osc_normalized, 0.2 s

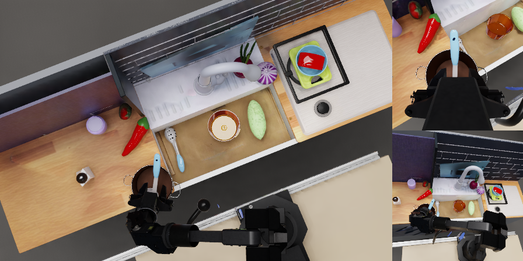R 187 228 104, 46 -28 -84, -50 -87 1, 34. Camera 189 117 1278, 8 -2 -100, -37 -93 -1

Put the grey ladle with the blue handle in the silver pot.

[-0.005, 0.002, 0.162, -0.011, -0.016, -0.018, -0.99]
